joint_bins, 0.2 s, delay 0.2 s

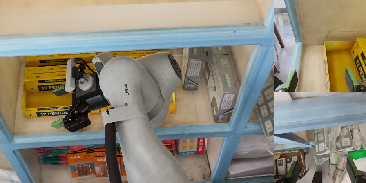R joints -3 -63 -8 -159 -4 125 -7, 350 -365 307, 50 0 -87, 1 -100 1, 88. L joints 68 -78 -100 -123 -23 103 -103, 415 198 58, -6 87 -49, 99 10 7, 87. Camera -130 -36 941, 57 2 -82, 4 -100 0

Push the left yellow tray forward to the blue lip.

128 128 128 128 128 128 128 255 119 130 129 121 128 127 125 254
